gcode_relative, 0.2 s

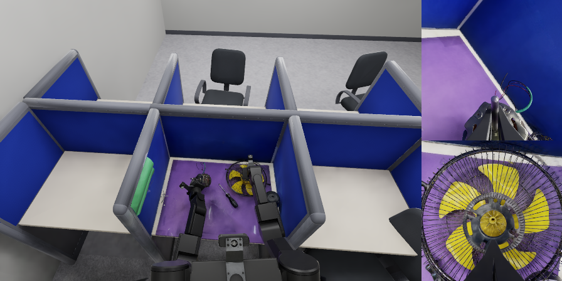R 611 -187 121, 42 1 -91, 1 -100 0, 0. L 584 151 131, 96 12 -27, 29 -60 75, 7. Camera -106 77 1304, 65 -3 -76, -4 -100 0

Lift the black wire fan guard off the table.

T2 G91 G1 X-0.8 Y0.0 Z1.4 A10.1 B0.8 C-3.0 S0.0
